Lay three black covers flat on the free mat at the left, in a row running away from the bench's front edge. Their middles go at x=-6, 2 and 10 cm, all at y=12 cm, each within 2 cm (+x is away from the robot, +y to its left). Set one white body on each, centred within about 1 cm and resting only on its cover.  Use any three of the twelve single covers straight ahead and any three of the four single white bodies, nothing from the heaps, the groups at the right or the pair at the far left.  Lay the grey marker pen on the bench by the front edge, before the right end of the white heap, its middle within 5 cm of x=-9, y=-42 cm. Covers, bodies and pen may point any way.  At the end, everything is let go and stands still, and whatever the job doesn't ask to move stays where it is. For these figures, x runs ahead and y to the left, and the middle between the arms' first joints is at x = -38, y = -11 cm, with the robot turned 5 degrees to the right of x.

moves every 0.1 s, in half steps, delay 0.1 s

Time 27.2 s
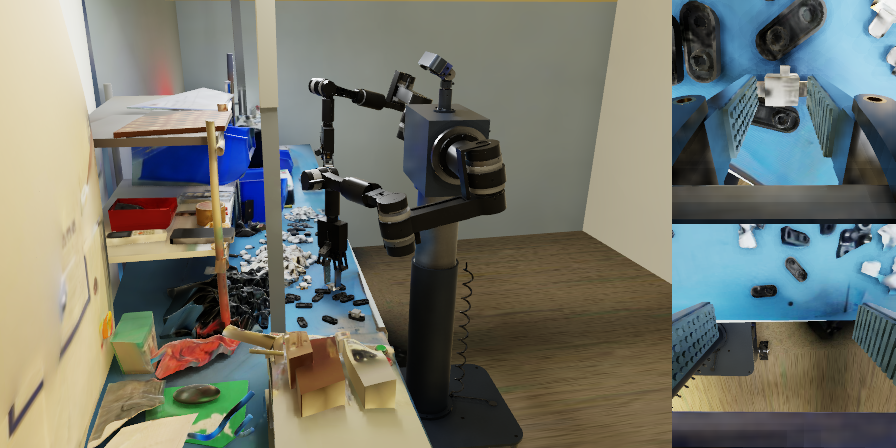C521 R489664799498600499488501599086 L496716678500600500425500566035

L502506500
L502504500500500500494
L500500502500500500494
L498500500500500500488
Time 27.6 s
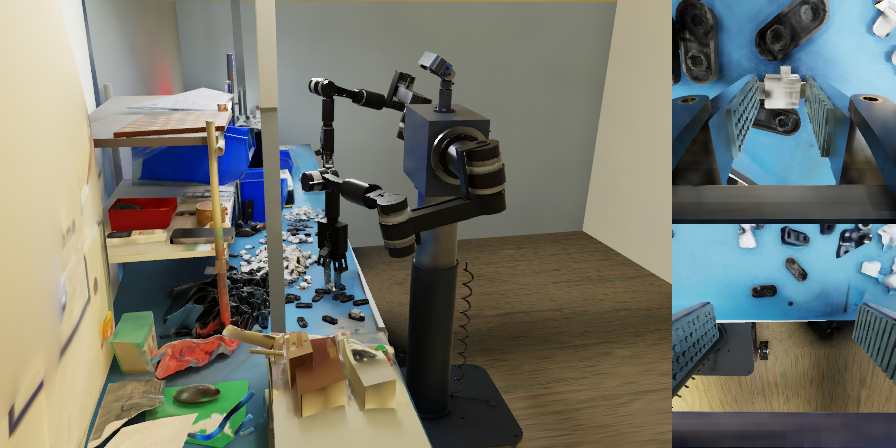C521 R489664799498600499488501599086 L496717678500600500425500566027

L500500500500500500488
L502500500500500500488
L500500500500500500488
L498500500500500500494
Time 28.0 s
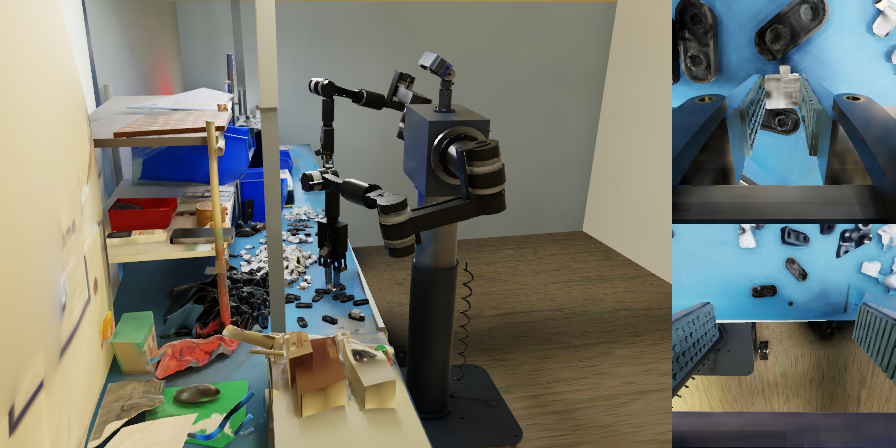C521 R489664799498600499488501599086 L496717678500600500425500566023

L500500500500500500494
L500486500500500500494
L500474500500500500504
L501458490
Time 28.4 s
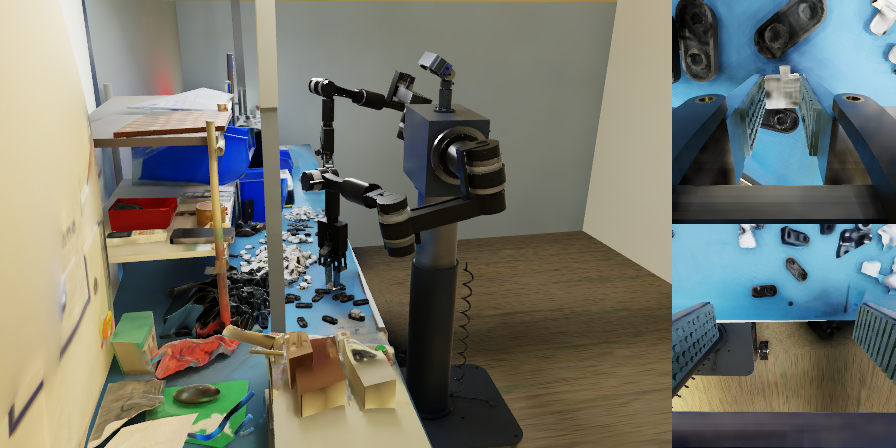C521 R489664799498600499488501599086 L496715679500600500425500566023

L500448480
L496460449
L497476421500496500500
L495490395
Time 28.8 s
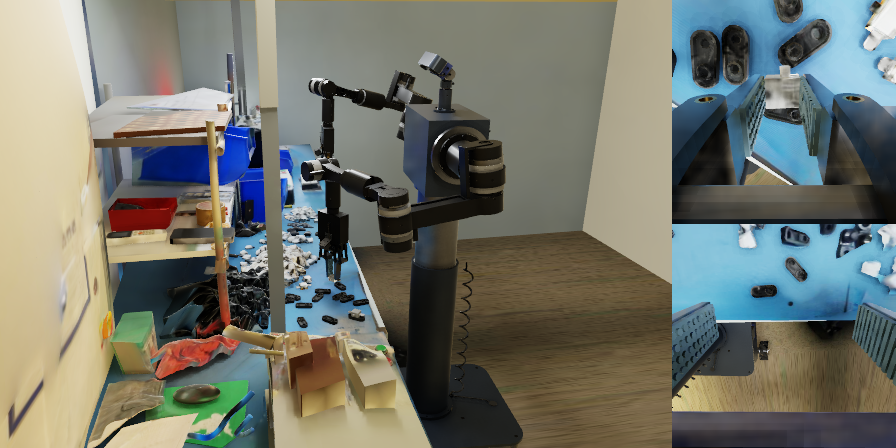C521 R489664799498600499488501599086 L497707672500600500425500566023

L495498379
L494500375500494500500
L496500375
L497502385
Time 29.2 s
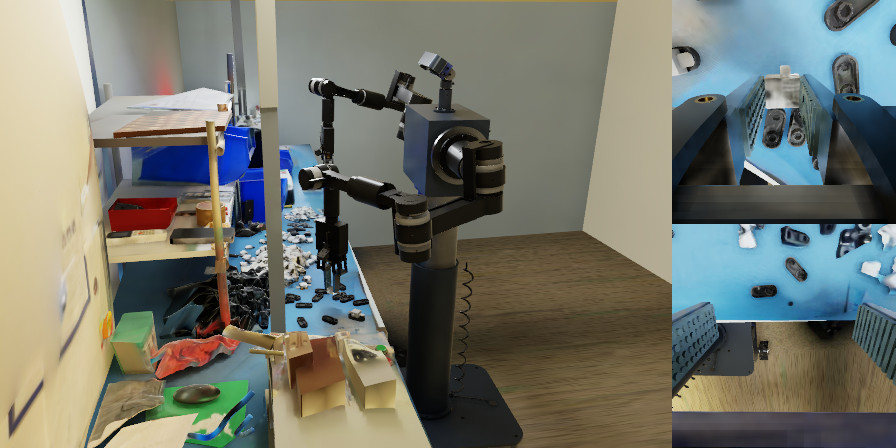C521 R489664799498600499488501599086 L496706646500600500423500564023

L497504397500494500500
L498510427
L499516456
L498514480
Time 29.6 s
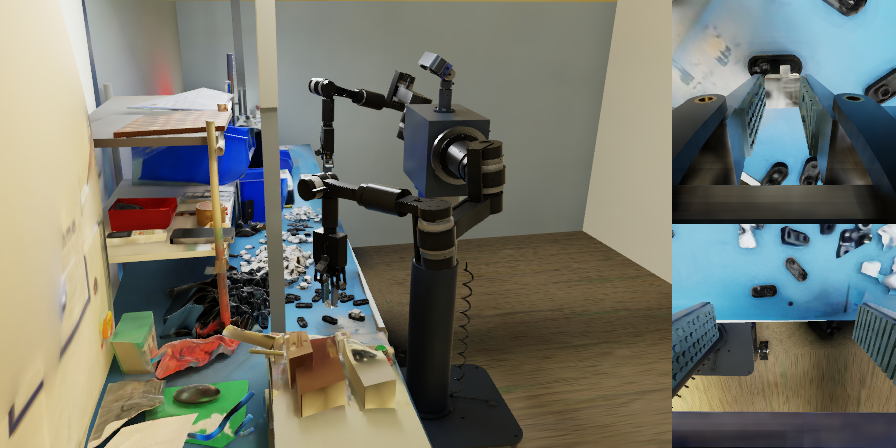C521 R489664799498600499488501599086 L495707628500600500422500562023

L499510494
L500506498
hold
hold
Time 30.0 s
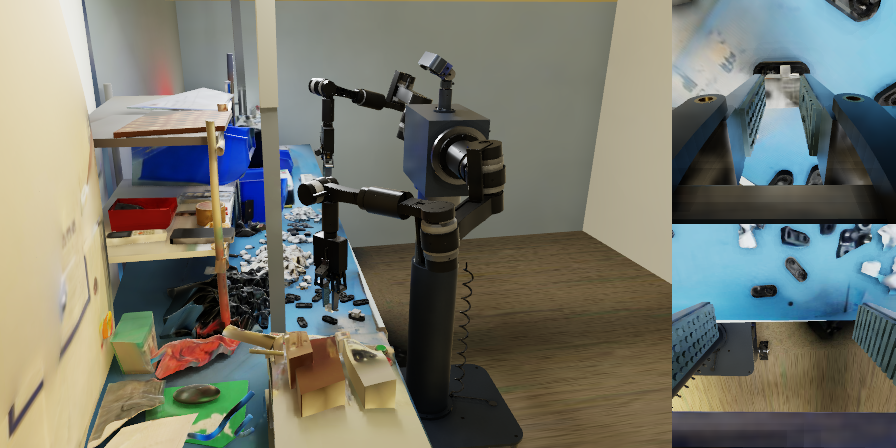C521 R489664799498600499488501599086 L495709627500600500422500562023

hold
L500506500
L498514498
L498520498
L500524500
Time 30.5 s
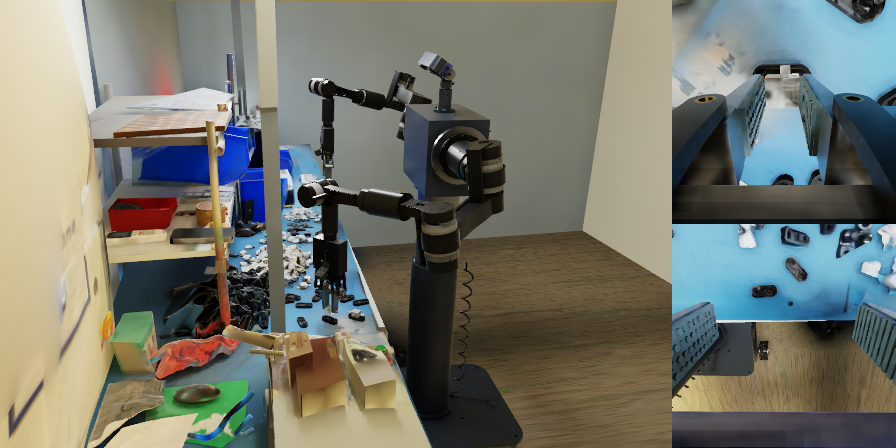C521 R489664799498600499488501599086 L495711626500600500422500562023

L500516502
L500508502
L500504500500500500517
L500502500500500500517
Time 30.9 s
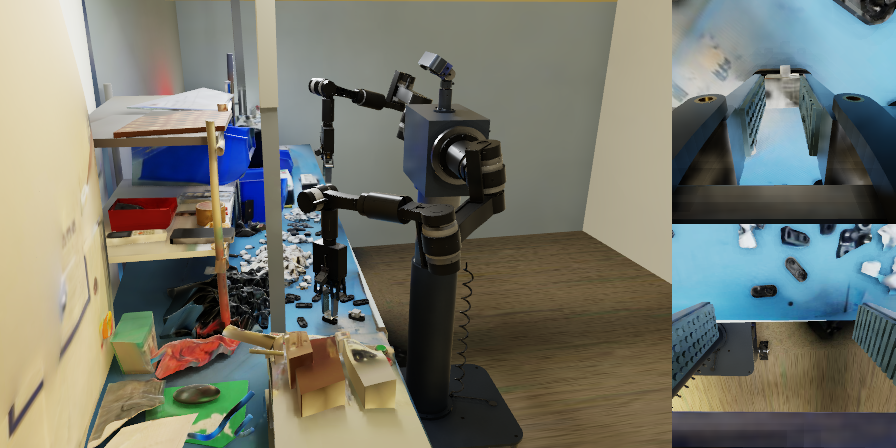C521 R489664799498600499488501599086 L495714626500600500421500562024

L500502502500500500514
hold
hold
hold
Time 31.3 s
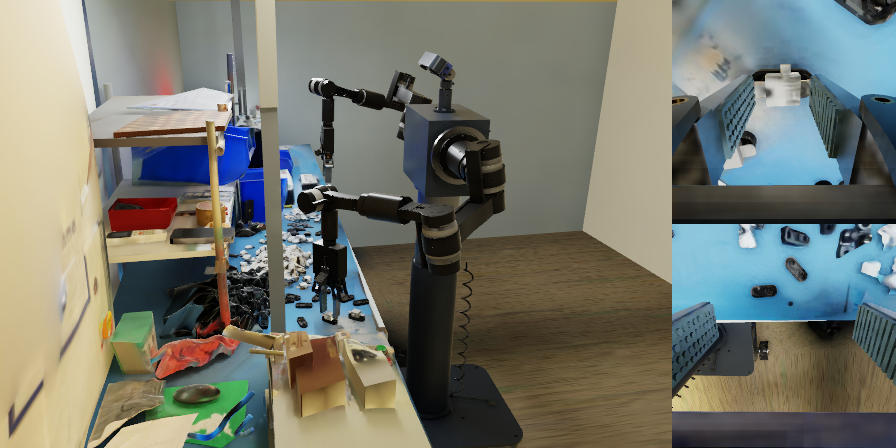C521 R489664799498600499488501599086 L495714626500600500421500562039

L500488500
L500478500
L497468508498502500506
L492460517498506502506
L481472540496514504505
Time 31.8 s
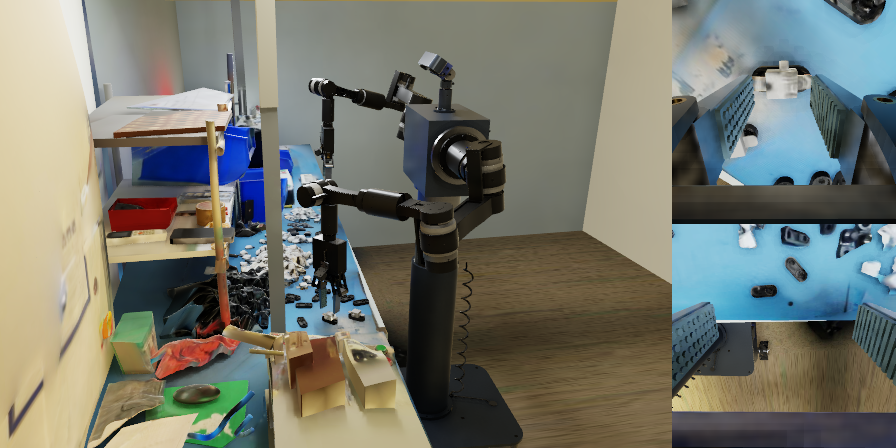C521 R489664799498600499488501599086 L494708627500600499423500564042

L473484561493518505500
L466492585493524507500
L461498598493530509500
L460500608493532511500
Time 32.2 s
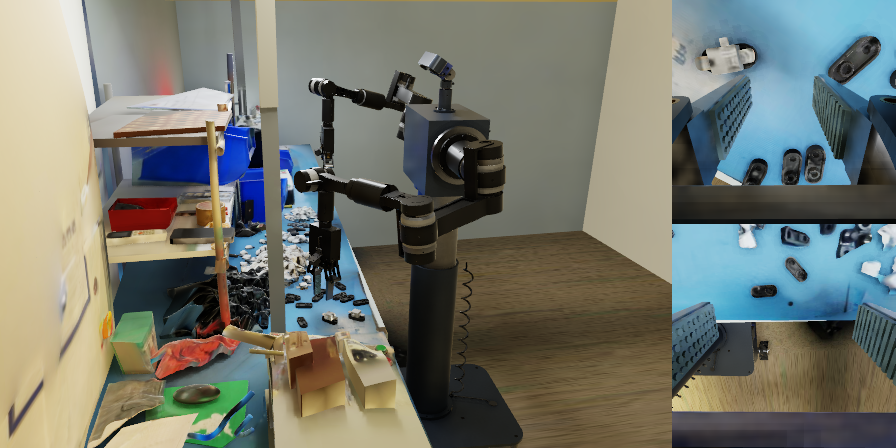C521 R489664799498600499488501599086 L487706644494600495435500576043

L457498612491532511500
L456498608493530511500
L460500606495530511500
L466502591495526511500
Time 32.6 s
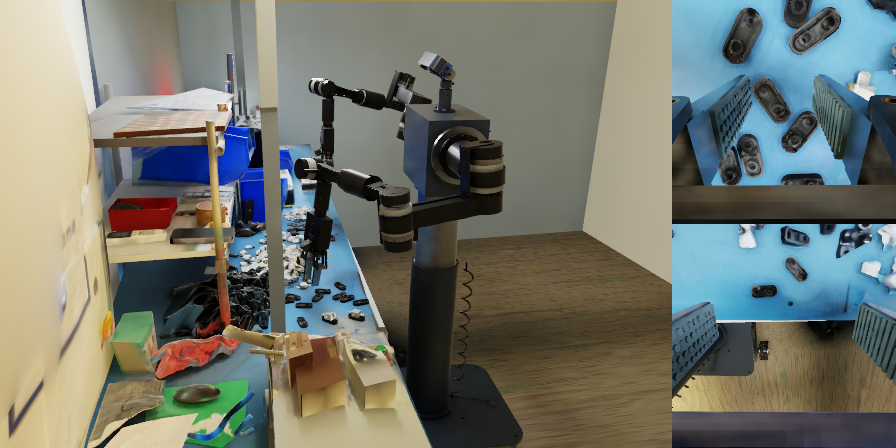C521 R489664799498600499488501599086 L478706664485599492452500588043

L473504580495522510500
L480510550497514506500
L489516529500508504500
L496512514
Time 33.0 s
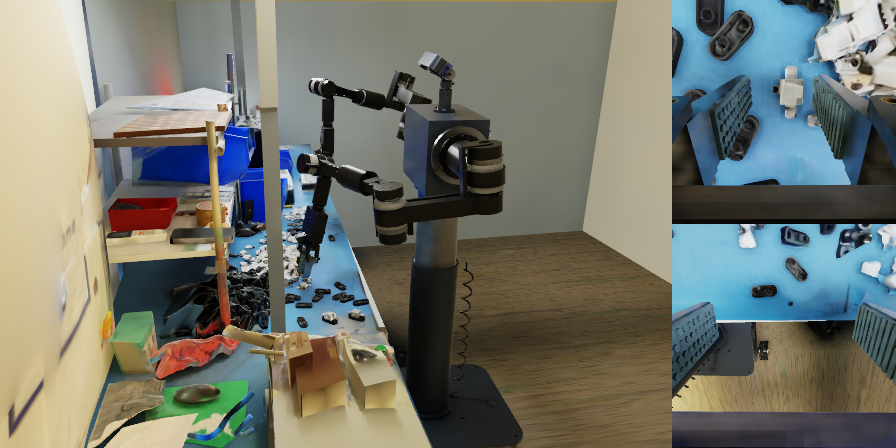C521 R489664799498600499488501599086 L472707678477597492465500594043

L500506504
hold
hold
hold
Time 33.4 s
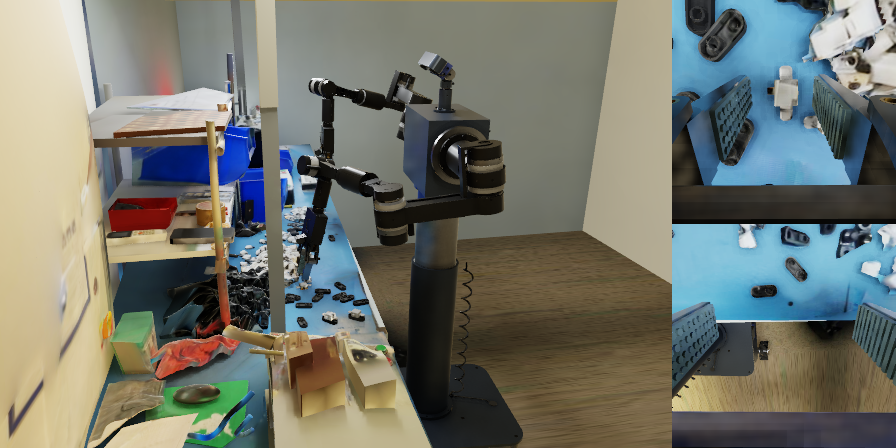C521 R489664799498600499488501599086 L472708679477597492466500594043

hold
L502514500
L504528500500498498500
L504526500
L502520500
L500518500
